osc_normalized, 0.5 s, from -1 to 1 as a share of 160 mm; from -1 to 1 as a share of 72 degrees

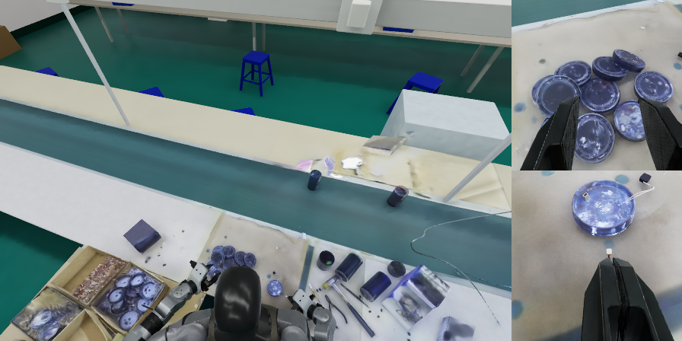R 123 -164 30, 52 63 -58, 76 -65 -1, 0. L 204 134 135, 67 -57 -48, -65 -76 1, 43. Camera -103 -54 1101, 65 2 -76, 1 -100 -3

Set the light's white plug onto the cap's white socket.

[0.001, 0.000, 0.011, 0.000, 0.000, 0.000, 1.00, 0.000, 0.000, 0.000, 0.000, 0.000, 0.000, -0.05]
